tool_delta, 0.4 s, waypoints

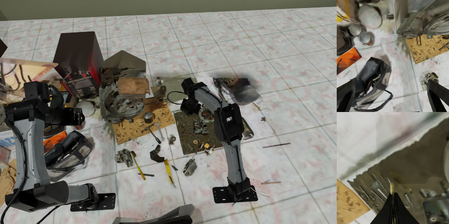R 95 884 595, -13 99 10, 93 16 -32, 3. L -419 630 406, -1 89 46, 100 0 2, 98. Camera 929, -2 82 57, 100 2 0

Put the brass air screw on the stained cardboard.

R490445494527517536497
